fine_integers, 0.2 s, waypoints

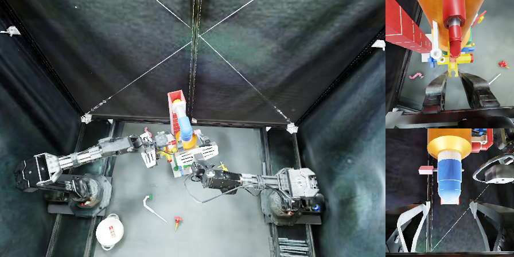R 164 0 401, 83 29 -48, -33 94 0, 61. L 168 131 193, 17 -47 -86, -94 -33 -1, 24. Camera -207 7 1226, 44 -2 -90, 4 -100 4
16354,-28,40136,-3451,20440,2090,6066,16759,13143,19344,22623,-16081,6170,2392

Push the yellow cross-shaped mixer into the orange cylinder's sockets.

16355,-29,40135,-3453,20444,2085,6200,16956,12337,19725,22579,-16067,6286,0
